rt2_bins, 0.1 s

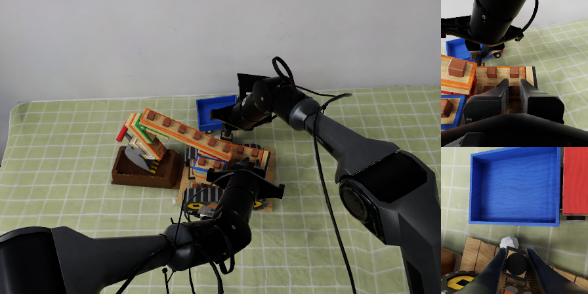R 484 13 74, 31 39 -86, 17 -92 -36, 18. L 338 -32 131, 83 -22 -51, -26 -96 -1, 13. Camera 13 -3 711, 54 5 -84, 1 -100 -5

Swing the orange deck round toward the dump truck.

0 128 128 128 128 128 128 248 128 128 128 128 128 128 255
